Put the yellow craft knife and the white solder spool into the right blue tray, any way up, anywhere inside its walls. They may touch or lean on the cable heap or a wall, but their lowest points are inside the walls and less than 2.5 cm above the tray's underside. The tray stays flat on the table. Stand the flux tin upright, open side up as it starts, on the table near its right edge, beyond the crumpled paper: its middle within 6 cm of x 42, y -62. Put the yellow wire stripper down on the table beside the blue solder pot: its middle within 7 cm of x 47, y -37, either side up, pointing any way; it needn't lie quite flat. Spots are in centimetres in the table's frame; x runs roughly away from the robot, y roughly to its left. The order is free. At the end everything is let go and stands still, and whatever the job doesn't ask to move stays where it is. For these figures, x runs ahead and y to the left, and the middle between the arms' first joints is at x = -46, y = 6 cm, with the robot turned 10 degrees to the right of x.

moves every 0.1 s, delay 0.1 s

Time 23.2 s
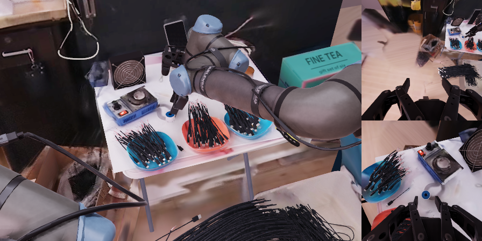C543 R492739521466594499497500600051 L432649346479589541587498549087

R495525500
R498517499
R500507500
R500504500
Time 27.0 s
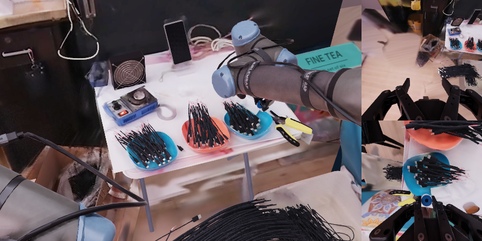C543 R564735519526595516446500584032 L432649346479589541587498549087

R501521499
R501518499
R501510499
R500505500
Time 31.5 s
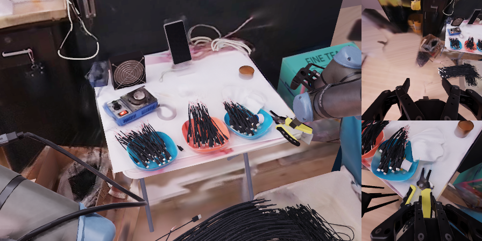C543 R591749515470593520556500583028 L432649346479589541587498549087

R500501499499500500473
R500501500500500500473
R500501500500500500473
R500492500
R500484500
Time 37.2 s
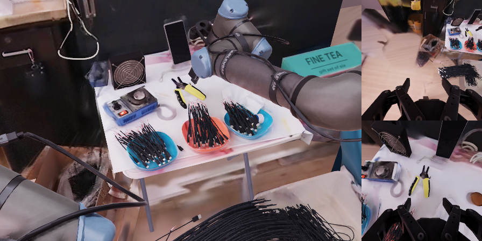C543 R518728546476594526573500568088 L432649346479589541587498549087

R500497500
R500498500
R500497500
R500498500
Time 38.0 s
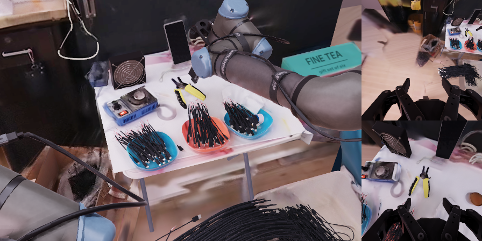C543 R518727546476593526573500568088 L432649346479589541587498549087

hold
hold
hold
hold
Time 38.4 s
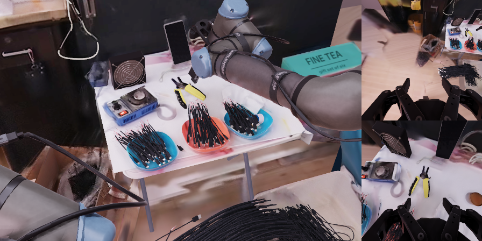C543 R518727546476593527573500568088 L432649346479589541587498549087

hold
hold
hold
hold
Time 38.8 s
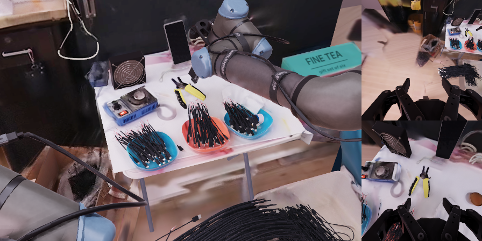C543 R518727546476593527573500568088 L432649346479589541587498549087

hold
hold
hold
hold
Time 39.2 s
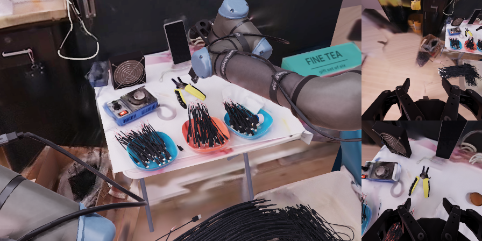C543 R518727546476593527573500568088 L432649346479589541587498549087

done
